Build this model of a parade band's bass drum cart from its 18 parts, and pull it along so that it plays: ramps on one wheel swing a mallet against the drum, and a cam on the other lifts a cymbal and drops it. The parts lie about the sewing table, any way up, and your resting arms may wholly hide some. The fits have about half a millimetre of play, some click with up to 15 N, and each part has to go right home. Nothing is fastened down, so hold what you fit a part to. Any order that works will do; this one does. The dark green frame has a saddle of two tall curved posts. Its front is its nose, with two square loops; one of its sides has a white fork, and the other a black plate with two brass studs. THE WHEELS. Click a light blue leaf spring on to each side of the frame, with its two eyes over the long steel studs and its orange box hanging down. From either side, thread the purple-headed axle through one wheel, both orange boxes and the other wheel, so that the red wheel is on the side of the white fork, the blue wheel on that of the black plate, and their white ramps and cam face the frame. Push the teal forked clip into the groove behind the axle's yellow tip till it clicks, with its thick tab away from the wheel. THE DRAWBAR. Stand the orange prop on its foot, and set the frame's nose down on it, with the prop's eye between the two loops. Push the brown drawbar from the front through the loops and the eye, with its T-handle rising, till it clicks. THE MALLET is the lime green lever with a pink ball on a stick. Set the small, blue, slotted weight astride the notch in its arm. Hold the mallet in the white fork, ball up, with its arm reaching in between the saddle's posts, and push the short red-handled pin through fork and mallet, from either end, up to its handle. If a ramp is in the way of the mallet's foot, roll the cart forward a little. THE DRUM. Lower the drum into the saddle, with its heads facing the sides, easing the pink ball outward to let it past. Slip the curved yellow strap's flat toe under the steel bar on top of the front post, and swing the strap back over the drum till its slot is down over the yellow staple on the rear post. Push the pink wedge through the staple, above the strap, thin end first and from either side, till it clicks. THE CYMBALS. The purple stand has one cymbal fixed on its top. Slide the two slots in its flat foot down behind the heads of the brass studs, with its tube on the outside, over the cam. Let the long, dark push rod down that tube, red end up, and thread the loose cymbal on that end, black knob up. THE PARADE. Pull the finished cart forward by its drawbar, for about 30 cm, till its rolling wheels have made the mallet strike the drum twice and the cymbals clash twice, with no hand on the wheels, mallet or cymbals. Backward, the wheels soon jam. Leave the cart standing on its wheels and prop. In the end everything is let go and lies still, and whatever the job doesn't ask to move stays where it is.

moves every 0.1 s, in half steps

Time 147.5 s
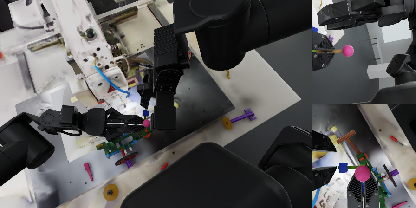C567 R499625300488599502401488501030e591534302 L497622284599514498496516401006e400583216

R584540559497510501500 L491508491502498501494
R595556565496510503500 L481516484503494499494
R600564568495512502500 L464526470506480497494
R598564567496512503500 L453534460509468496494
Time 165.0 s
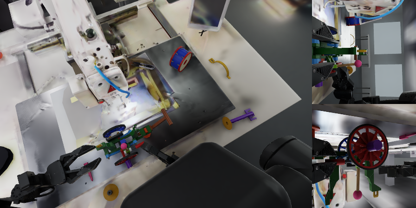C567 R490670278414499551500400498013e621638244 L451661270587499549549502413045e400604192

Le500502491
Le501500489
hold
hold
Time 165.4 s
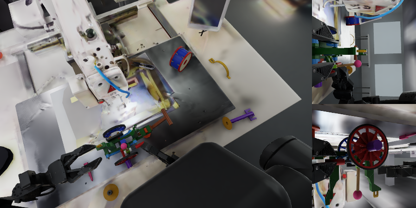C567 R490670278414499551500400498013e621638244 L452661270587499548548502413045e401604192

hold
L504500502499500502489
L511500506499502502489
L522498514500504500491
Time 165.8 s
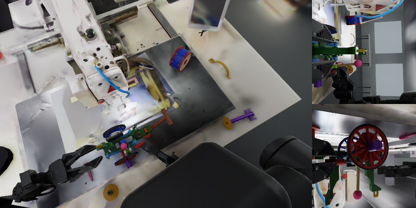C567 R490670278414499551500400498013e621638244 L453661271588500548548501412037e401604192

L533498519
L536498521502504501500
L533498519
L529498517
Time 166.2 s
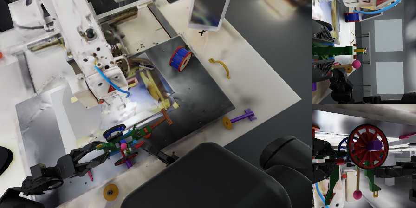C567 R490670278414499551500400498013e621638244 L459661274589501546546502411034e401604195

L527498514
L519498512
L513498509
L506498505
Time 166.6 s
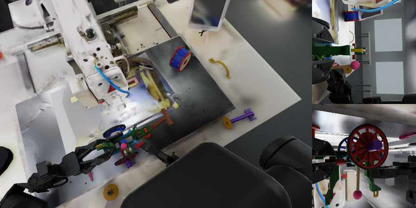C567 R490670278414499551500400498013e621638244 L463661276589500546546502411034e401605196

L504498502
L501498503500500500466
L501498503500500500466
L501498503500500500475
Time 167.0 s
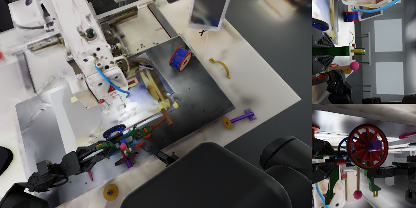C567 R490670278414499551500400498013e621638244 L463661277588500547547502412016e401605197

L503500499500502500485
L503500499500502500485
L503500499500500500485
hold
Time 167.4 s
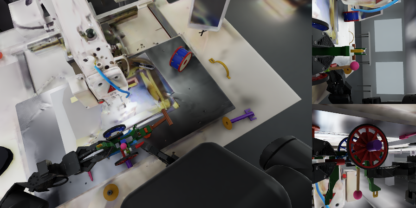C567 R490670278414499551500400498013e621638244 L463661277589500547546502411016e401604197

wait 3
R500500500500502500490
hold
R498500499
R496500498
